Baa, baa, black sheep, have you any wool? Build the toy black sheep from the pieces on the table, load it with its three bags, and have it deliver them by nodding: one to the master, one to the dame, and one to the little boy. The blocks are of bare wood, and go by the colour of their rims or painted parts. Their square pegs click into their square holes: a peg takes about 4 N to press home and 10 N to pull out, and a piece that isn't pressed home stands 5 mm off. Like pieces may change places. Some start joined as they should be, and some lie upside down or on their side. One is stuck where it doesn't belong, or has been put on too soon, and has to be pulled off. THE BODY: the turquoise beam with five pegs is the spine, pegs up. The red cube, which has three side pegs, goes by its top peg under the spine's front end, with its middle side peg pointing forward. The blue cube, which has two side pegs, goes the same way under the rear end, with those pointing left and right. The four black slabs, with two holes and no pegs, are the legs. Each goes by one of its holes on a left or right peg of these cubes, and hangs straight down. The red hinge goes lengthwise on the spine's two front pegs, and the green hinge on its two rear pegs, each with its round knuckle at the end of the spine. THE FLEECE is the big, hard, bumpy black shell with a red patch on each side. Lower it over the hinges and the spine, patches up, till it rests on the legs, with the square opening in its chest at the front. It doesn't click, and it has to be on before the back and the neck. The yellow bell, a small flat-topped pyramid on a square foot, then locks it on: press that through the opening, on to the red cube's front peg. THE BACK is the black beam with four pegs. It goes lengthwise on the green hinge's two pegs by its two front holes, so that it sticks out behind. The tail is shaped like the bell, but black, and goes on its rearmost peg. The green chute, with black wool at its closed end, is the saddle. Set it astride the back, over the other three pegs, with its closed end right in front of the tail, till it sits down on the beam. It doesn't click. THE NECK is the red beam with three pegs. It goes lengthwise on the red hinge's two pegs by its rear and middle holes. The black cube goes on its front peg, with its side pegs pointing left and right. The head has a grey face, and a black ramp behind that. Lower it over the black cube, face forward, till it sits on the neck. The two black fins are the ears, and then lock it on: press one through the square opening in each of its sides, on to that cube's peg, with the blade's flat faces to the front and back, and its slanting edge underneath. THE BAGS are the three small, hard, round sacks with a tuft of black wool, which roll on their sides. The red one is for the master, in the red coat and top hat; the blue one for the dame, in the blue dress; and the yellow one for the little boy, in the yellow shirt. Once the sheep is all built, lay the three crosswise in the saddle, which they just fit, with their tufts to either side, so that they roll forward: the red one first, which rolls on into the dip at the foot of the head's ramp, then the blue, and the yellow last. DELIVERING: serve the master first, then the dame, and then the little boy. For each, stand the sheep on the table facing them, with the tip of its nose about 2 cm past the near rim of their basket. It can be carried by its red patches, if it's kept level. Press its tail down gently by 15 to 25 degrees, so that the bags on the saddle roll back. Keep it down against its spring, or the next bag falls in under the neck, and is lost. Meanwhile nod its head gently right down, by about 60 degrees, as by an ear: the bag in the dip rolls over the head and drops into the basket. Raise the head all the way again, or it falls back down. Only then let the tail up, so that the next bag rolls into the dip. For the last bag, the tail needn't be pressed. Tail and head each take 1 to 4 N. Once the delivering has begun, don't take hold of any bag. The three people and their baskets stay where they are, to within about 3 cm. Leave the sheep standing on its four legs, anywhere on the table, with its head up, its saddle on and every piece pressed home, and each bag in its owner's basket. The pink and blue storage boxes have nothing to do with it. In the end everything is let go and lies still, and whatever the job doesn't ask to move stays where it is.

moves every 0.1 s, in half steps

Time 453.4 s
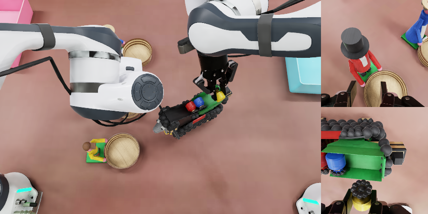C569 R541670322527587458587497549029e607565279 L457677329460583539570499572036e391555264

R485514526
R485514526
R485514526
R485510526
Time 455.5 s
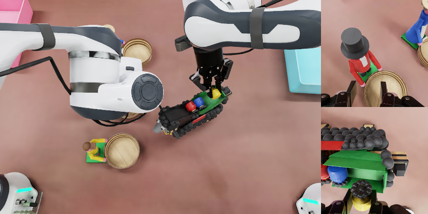C569 R538673325525586456588499548029e605568284 L457677329460583539570499572036e391555264

R504498498
R504500498
R502502497
R502502497
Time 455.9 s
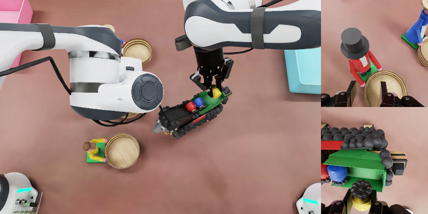C569 R538672325525586456588499548029e605568283 L457677329460583539570499572036e391555264

R502504497
R502502497
hold
hold
hold
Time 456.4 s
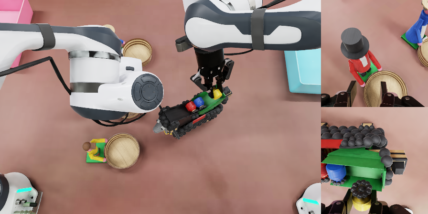C569 R539672325526586456587499548029e605568283 L457677329460583539570499572036e391555264

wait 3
R497502501
R496510502
R494516501502498501490
R493520500
R493524500
